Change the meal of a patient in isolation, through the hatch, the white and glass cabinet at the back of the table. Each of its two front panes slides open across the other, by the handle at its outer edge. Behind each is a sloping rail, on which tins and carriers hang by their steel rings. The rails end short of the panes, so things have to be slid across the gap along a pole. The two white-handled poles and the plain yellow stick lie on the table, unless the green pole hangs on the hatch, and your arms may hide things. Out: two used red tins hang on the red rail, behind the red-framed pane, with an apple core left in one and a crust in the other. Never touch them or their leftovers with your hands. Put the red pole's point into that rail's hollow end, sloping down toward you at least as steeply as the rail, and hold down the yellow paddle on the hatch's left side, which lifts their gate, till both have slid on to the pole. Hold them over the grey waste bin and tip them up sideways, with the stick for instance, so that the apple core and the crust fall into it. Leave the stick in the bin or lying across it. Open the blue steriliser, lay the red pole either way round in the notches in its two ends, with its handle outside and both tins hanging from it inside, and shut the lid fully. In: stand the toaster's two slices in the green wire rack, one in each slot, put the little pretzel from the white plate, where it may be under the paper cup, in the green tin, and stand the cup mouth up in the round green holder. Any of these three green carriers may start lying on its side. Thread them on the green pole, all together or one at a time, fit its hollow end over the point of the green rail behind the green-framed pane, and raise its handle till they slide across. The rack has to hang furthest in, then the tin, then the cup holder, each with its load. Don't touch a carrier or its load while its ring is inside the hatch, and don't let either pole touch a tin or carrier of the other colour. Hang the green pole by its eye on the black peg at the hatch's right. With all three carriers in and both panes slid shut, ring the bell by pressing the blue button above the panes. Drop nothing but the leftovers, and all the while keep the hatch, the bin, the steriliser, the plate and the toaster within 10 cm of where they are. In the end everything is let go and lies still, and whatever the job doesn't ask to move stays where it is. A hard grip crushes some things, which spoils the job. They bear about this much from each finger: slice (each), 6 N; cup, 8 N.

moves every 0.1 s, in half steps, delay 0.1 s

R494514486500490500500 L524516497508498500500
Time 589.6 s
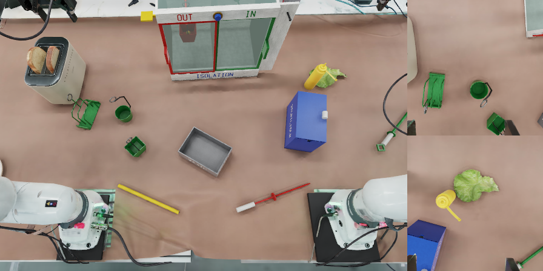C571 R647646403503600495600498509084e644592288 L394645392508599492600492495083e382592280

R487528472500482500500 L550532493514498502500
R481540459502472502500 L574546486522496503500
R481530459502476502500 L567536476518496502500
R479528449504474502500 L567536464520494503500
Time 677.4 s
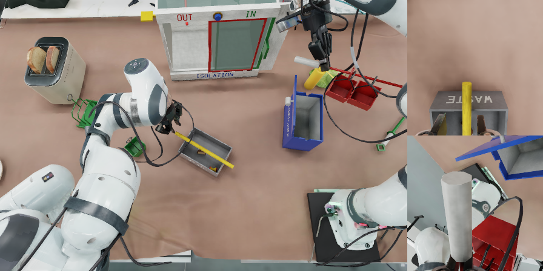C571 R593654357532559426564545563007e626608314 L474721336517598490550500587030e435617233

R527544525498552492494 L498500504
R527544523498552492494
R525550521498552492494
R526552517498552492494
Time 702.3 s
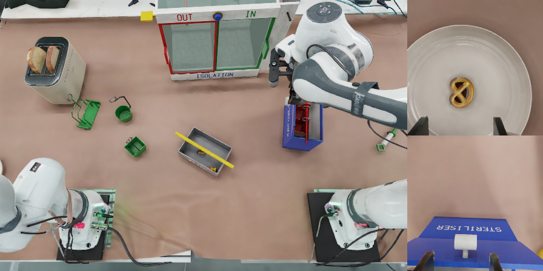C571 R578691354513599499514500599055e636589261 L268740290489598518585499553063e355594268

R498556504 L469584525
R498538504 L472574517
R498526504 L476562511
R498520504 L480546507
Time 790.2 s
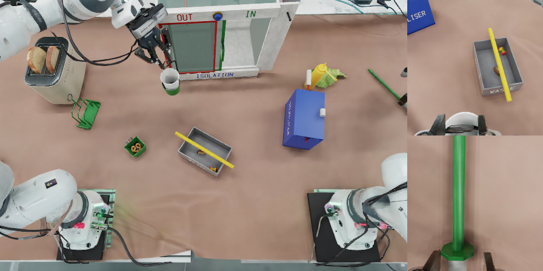C571 R732754380506600492586499551043e709626284 L469676376544582463436500423032e380599299

R481492479545502529500e517498400
R478494485545502529500
R476494489545502531500
R476494495547502533500
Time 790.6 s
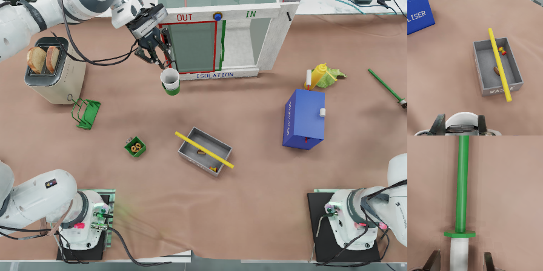C571 R734753377494599514586498551043e712626270 L469676376544582463436500423032e380599299

R478496499549502533500
R478494503551502535500
R478494505551504535500
R478490509553504535500
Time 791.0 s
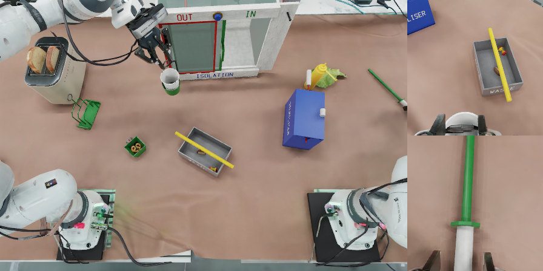C571 R734753374483594531586498551043e716633256 L469676376544582463436500423032e380599299

R480486511553504535500
R480484513553504535500
R480480513555504536500
R480482515541504529500
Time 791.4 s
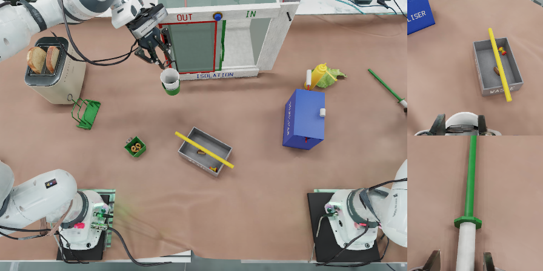C571 R734754373470579553586499551043e719650239 L469676376544582463436500423032e380599299

R480482515527502521500
R480484517516502514500
R482484515508500510500
R484488510502500508500
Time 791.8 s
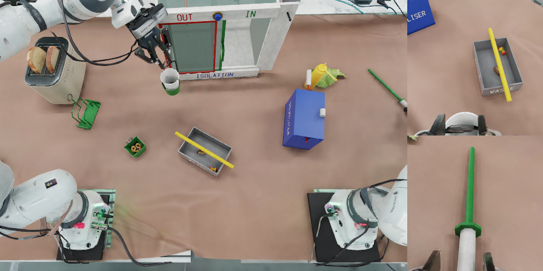C571 R733753374465568564587498550043e718663230 L469676376544582463436500423032e380599299

R488490506500500506500
R488496504
R490500500
R492504500
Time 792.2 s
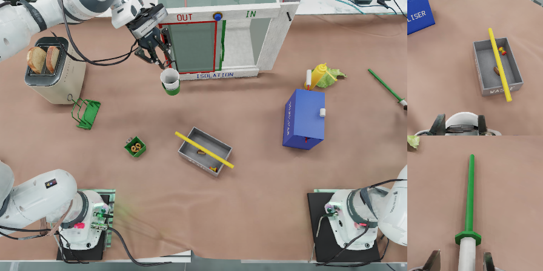C571 R732751375463567565587500549043e718663230 L469676376544582463436500423032e380599299

R494504498
R496504496
R498504496
R498504496
R498502496
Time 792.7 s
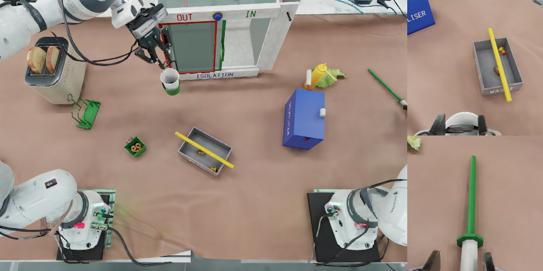C571 R732751375463567564587501550043e718663231 L469676376544582463436500423032e380599299

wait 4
R502500498
R502500498
R508508504
R514516510500498500500
R507524520
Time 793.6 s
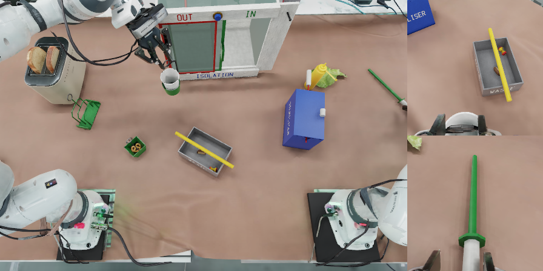C571 R731751375462567564587501550043e718663231 L469676376544582463436500423032e380599299

R503530528
R501526532
R503520530
R505514526
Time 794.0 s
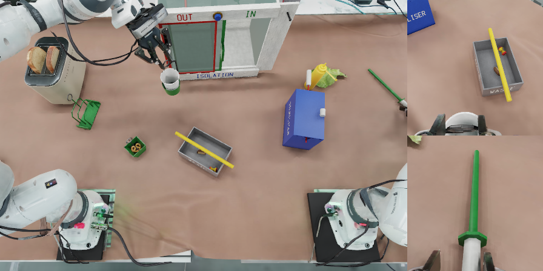C571 R730754376462567563586501551043e719664233 L469676376544582463436500423032e380599299

R507512522
R508510518
R510508516
R510508516
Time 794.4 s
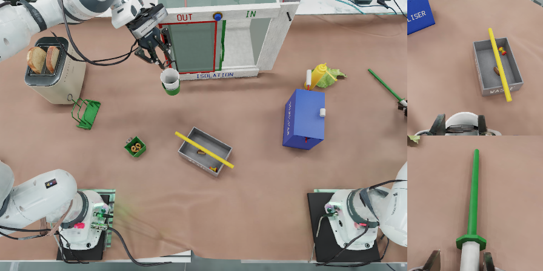C571 R730756378462568563586501552043e720664235 L469676376544582463436500423032e380599299

R510506516
R506506516e504512510
R502504514
R500502510504502502460
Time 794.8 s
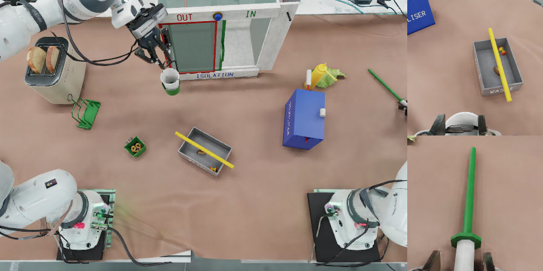C571 R731756379462568563586501551043e720664236 L469676376544582463436500423032e380599299

R498500506504500502460
R498498502504500500460
R500498500502500500473
R500498498502500500481
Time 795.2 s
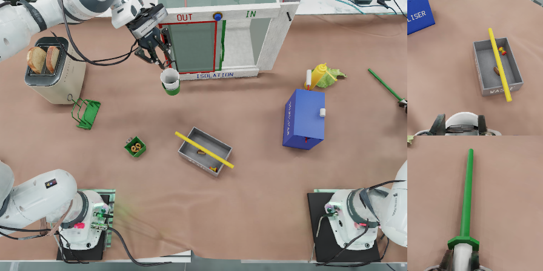C571 R731757380462567564586501551018e721665237 L469676376544582463436500423032e380599299

R500498496500500500481
R500498496500500500481
R500498496
R500498496
R500498496
R498498496
R496472498
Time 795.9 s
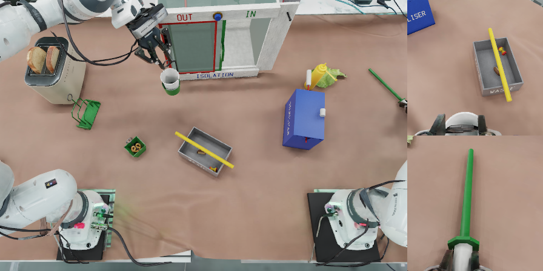C571 R731757380462567564586500550018e721666236 L469676376544582463436500423032e380599299

R496448498
R494424498
R492412494
R488436486494498500490
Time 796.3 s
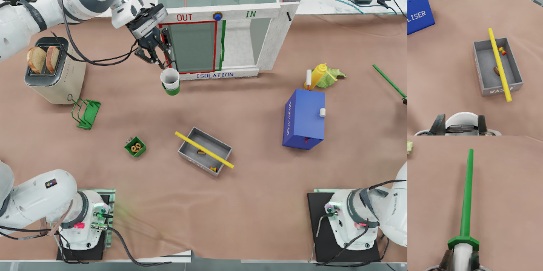C571 R732752381463565566587499550018e720665235 L469676376544582463436500423032e380599299

R489464482490498500490
R487490478488500500490
R487500480486500500490
R489502482486500500490
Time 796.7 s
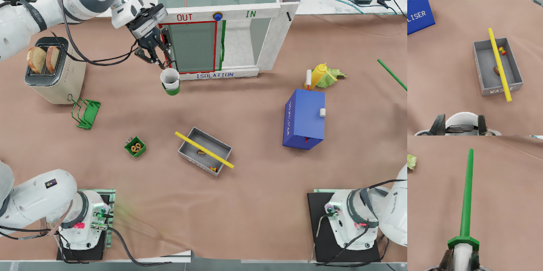C571 R732744382462563568586497550018e719664233 L469676376544582463436500423032e380599299

R492502482486500500490
R494502482488500498490
R500502484490500498490
R502500490492500498490
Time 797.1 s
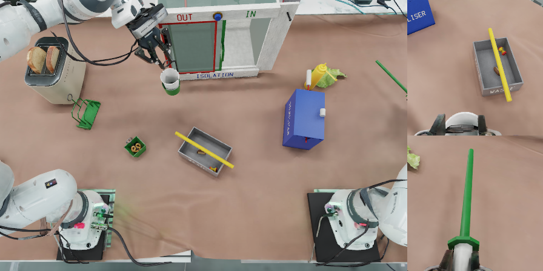C571 R731744381462565566586500550018e719661233 L469676376544582463436500423032e380599299

R504500494
hold
R502500504
R500500508
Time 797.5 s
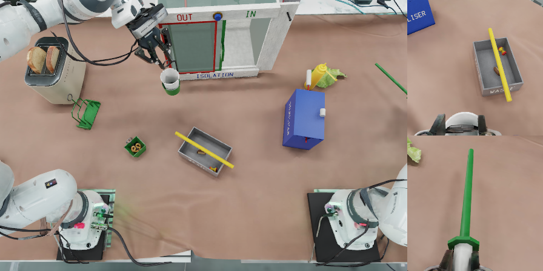C571 R731744379462568563586501550018e719658233 L469676376544582463436500423032e380599299

R500500508
R500500508
R500500508
R502500506
R502500506
R504502506
R504500506
R484460516494494500490
R463420527486486500490
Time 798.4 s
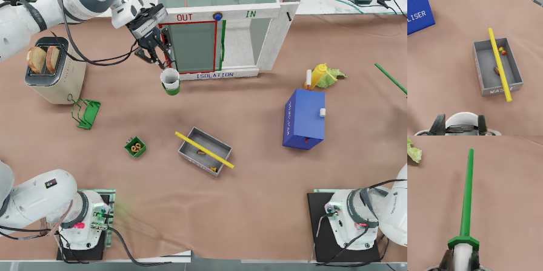C571 R731744379462568563586501551018e719657234 L469676376544582463436500423032e380599299

R447384535478480497490
R443368534470476493490
R445368527464476489490
R449374523462476487490
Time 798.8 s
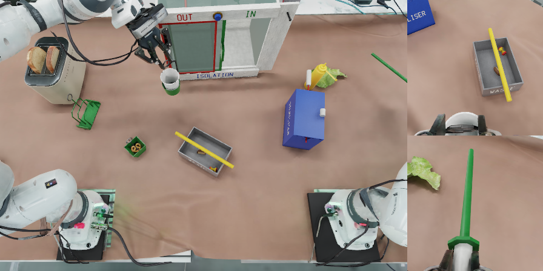C571 R721727386454569555580507559018e719651238 L469676376544582463436500423032e380599299

R453378521460478485490
R457380519462478485490
R457382519462478483490
R455382519463478481490e449386601
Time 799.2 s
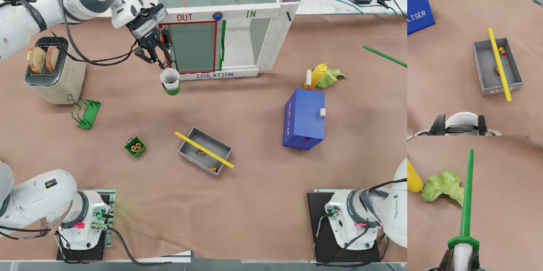C571 R710706391449578537572515568018e717637250 L469676376544582463436500423032e380599299

R449384519463478477490e441388606
R447386519463476471490
R442390514463474465490
R440394512463474463490
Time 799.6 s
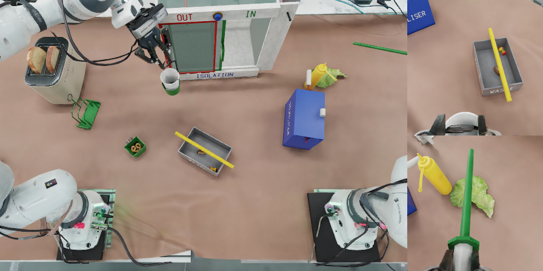C571 R698691394450584518564522574018e712626263 L469676376544582463436500423032e380599299

R440402508465476461490
R442408504465476459490
R442416502469476457490
R444420500471476457490
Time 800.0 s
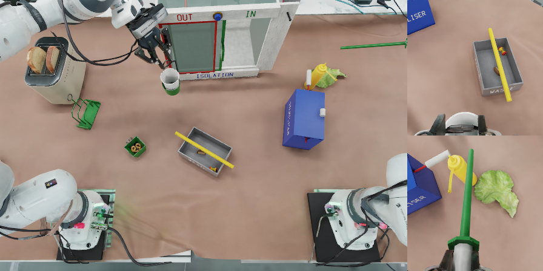C571 R681675396464593493553527580018e700614281 L469676376544582463436500423032e380599299

R452432501477480455490
R462440499483482456490
R482454500487486460490
R488460498493486456490
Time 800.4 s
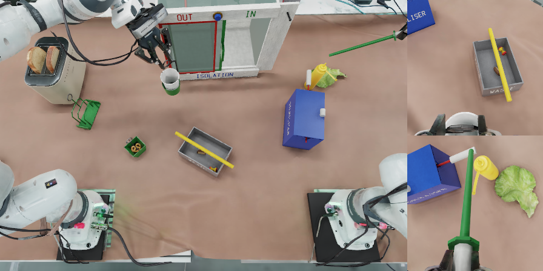C571 R664665396481596477545529584018e687608294 L469676376544582463436500423032e380599299

R488466498495486454490e417464522
R496472498497488458490
R488472496501488454490
R484470496503486450490
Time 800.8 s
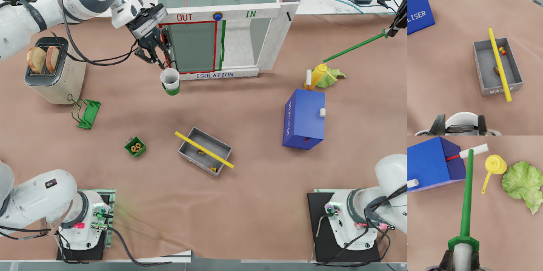C571 R653660395497596473541526588018e677604298 L469676376544582463436500423032e380599299

R494474496505488454490
R486478492507486452490
R482482492509486450490
R496488492509488456490
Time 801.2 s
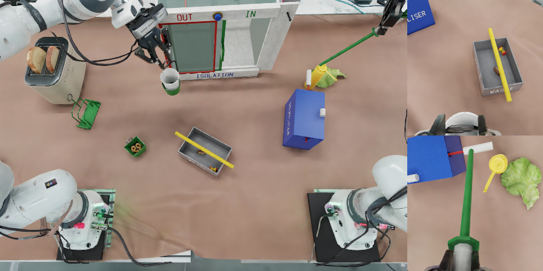C571 R643657394515596475536518592018e668600299 L469676376544582463436500423032e380599299

R488488492513488454490
R482486492517486452490
R492488498517488456490
R482490502523486457490
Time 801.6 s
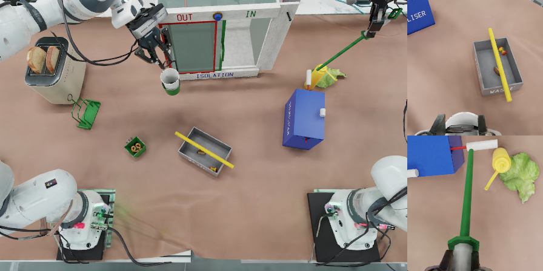C571 R633656390531593481530510595018e660597296 L469676376544582463436500423032e380599299

R474490503527484457490
R484490508525486463490e439474450
R480490505529486463490e451478451
R480490507533484461490
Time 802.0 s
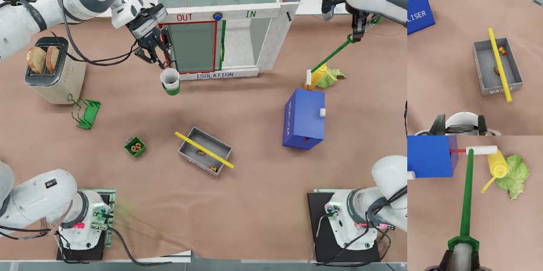C571 R621655387545589492522498598018e653594292 L469676376544582463436500423032e380599299

R490490512531486465490
R478494509535486469490
R468494513539484471490
R478492517535486477490
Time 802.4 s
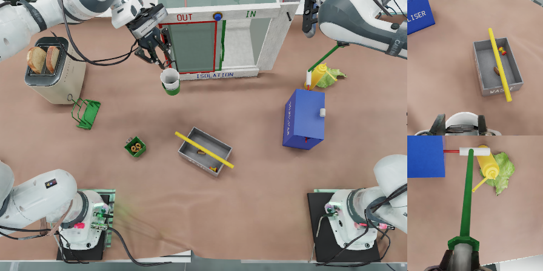C571 R612655383556583507512483598018e650592288 L469676376544582463436500423032e380599299

R468492515539484481490
R460492515542482483490
R473492519536484487490
R464494513538482491490
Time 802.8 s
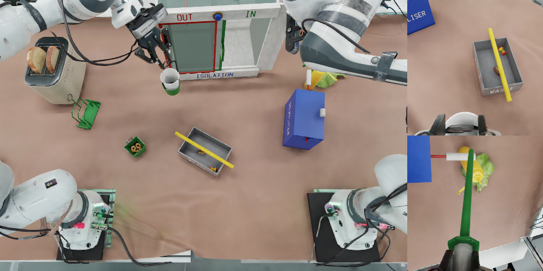C571 R603656380563574524502468595018e649591285 L469676376544582463436500423032e380599299

R456494511542480493490
R468492515536482497490
R458496509538480501490
R450496507542478503490
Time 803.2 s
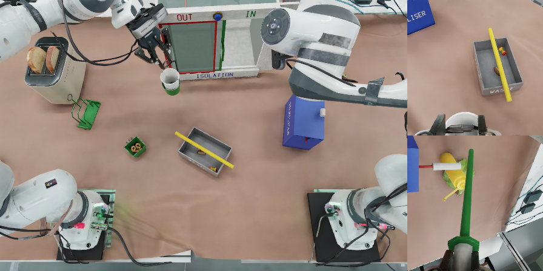C571 R594657377564566540492454588018e648591284 L469676376544582463436500423032e380599299

R460492511536480505490
R452496503538478507490
R444496500542476509490
R452492505536478509490
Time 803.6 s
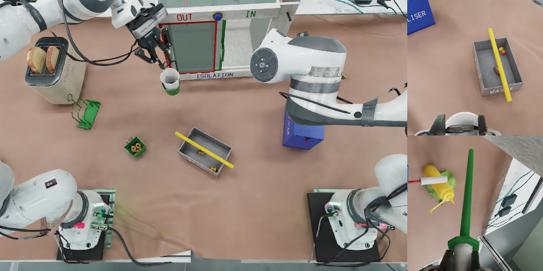C571 R586659374560559554485442580018e648591283 L469676376544582463436500423032e380599299

R444496496538476511490e530506515
R436496492540474515490e526506515
R446494499534478515490
R442498490533476519490
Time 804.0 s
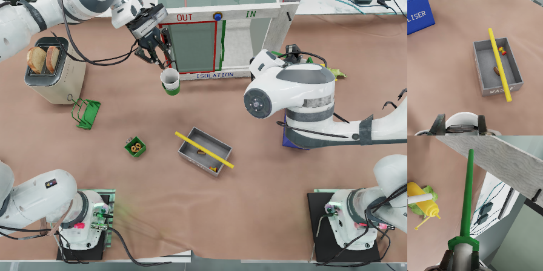C571 R576662370551550570479428566018e648591282 L469676376544582463436500423032e380599299

R436496488535474521490
R448492497531478519490
R442496488531476521490
R434498484533472523490
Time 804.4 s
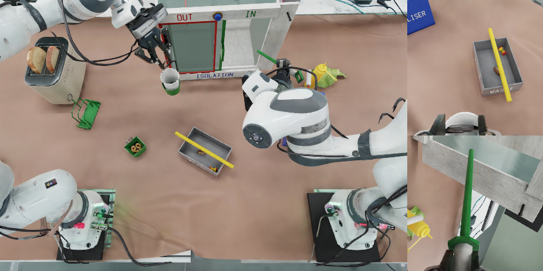C571 R569664365542543580479419555018e648590282 L469676376544582463436500423032e380599299

R442494490529476521490
R439498480529474523490
R433500476531474525490
R439498480529476523490
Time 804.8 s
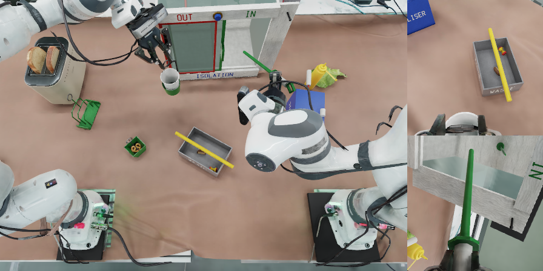C571 R560667359529536589482411542018e647590281 L469676376544582463436500423032e380599299

R435502474529476523490
R429504470531474525490
R431502474529476523490e464498489
R427508466529476525490
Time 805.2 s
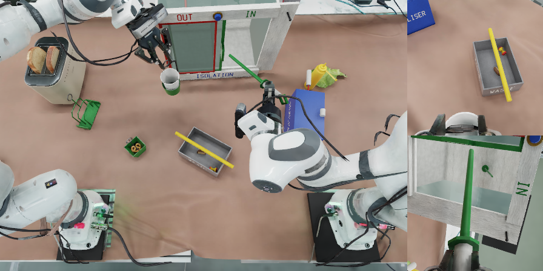C571 R553671352516529594489406531018e645590280 L469676376544582463436500423032e380599299

R423512460527474527490
R425510464525476525490
R425514462525476527490
R425514460525476527490
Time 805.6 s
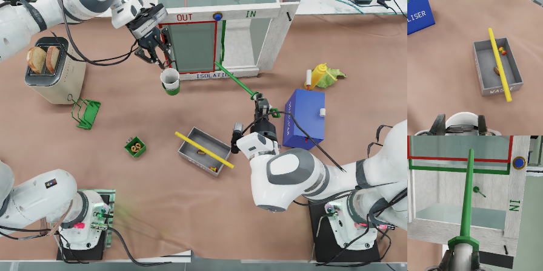C571 R545675344503522597497403522018e641590278 L469676376544582463436500423032e380599299

R425514458523474527490
R437506472519480521490
R443504476517482518490
R446500483516482516490
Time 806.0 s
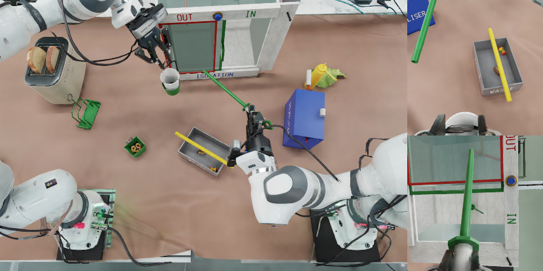C571 R539679336493516599506401516018e634589274 L469676376544582463436500423032e380599299

R446500485516482516490
R450498487514484514490
R454498489514486512490
R456496491514486512490
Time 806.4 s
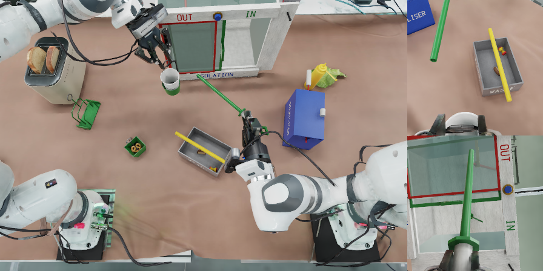C571 R536681333488512599511402513018e631590271 L469676376544582463436500423032e380599299

R456496493512486512490
R458494493512486510490
R458494493512486510490
R460494495512488510490
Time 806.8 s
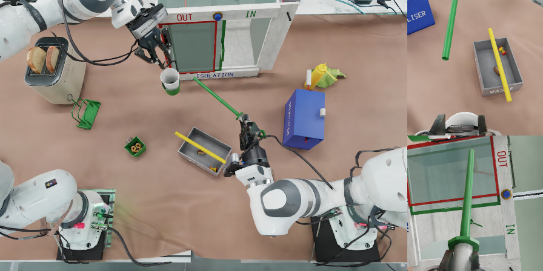C571 R534682330485509598515402512018e628590268 L469676376544582463436500423032e380599299

R464492499510488508490
R466490503510490506490
R468488505508490504490
R470488507508490504490
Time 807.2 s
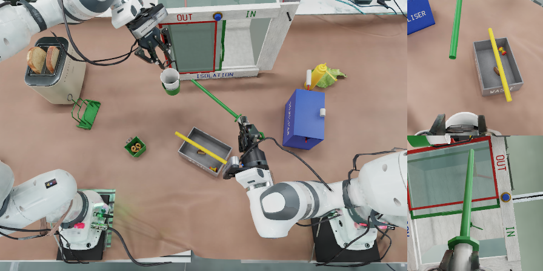C571 R533683329484508598516402511018e627590267 L469676376544582463436500423032e380599299

R470486507508492506490
R476490507506494504490
R482494508504496502490
R488496510
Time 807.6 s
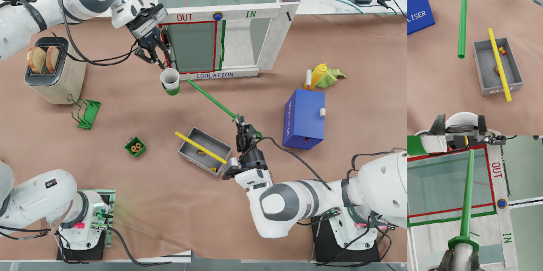C571 R531681329480505598517402509018e626590267 L469676376544582463436500423032e380599299

R492498508
R496498506
hold
hold
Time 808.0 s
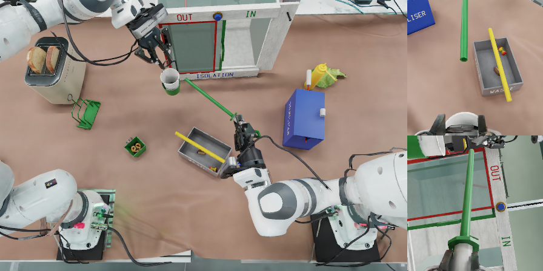C571 R529681330479504598518402508018e625590266 L469676376544582463436500423032e380599299

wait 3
L520504483
L537508467
L541508465
L549506461
